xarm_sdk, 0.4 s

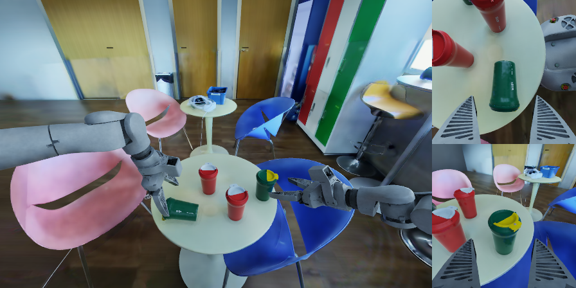R 549 -240 126, 67 52 -53, 62 -79 0, 118. L 493 196 126, 12 -19 -97, -98 10 -14, 119. Base. Camera 48 25 662, 84 0 -54, 0 -100 0
right.set_servo_cartesian([548.7, -240.0, 126.2, 179.7, -57.7, 38.3])
right.set_gripper_position(839)
left.set_servo_cartesian([493.3, 196.2, 126.4, -171.6, -9.8, -97.5])
left.set_gripper_position(842)
base.move(0.0, 0.0, 0.0)

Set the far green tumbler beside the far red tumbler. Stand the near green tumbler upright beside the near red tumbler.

right.set_servo_cartesian([562.5, -234.4, 122.0, 179.7, -58.1, 38.0])
right.set_gripper_position(850)
left.set_servo_cartesian([497.3, 194.8, 113.2, -171.3, -9.8, -97.1])
left.set_gripper_position(850)
base.move(-0.1, 0.0, 0.0)
